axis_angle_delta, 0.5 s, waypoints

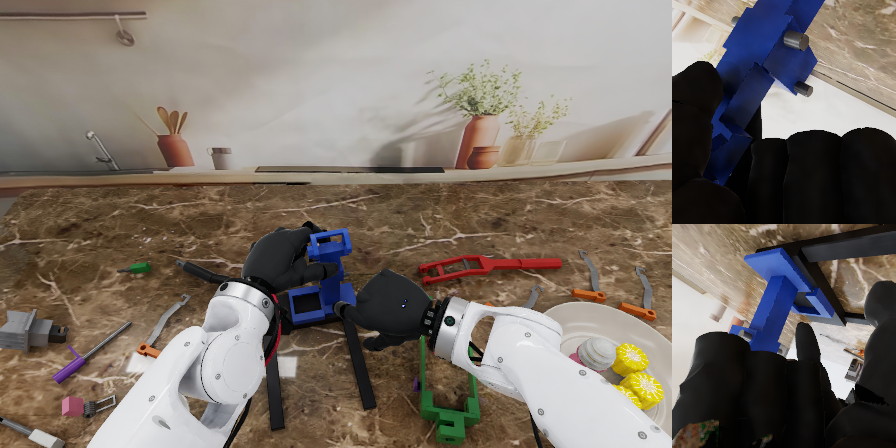R 469 -51 72, -3 50 -86, -72 -61 -33, 46, tips -8 -118 205, 7 -175 197, -25 -133 94, -8 -135 88, 8 -125 80. L 541 -2 145, 26 -94 -24, 96 27 -1, 19, tips -4 134 198, 4 158 188, -23 131 94, -13 128 84, 4 124 76. Camera 160 -10 625, 69 0 -73, 0 -100 0

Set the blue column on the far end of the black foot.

right position: 0.1 0.0 0.0; rotation: 0.33 0.82 0.48 0.4; gripper: 4.5; thumb: 0.0 0.0 0.0
left position: -0.2 1.0 0.0; rotation: 0.22 0.00 -0.97 2.0; gripper: 0.0; thumb: -0.2 0.0 0.0; index: 0.0 0.1 0.0
